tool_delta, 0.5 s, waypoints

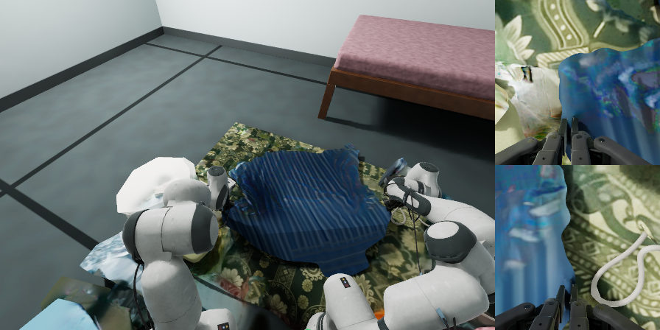R 751 1046 604, 2 100 3, 100 -2 -2, 10. L -139 1053 597, -1 100 3, 99 1 11, 9. Camera 1128, -1 75 66, 100 1 0

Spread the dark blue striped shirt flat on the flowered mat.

R495500508501505500490 L494498506499505500491
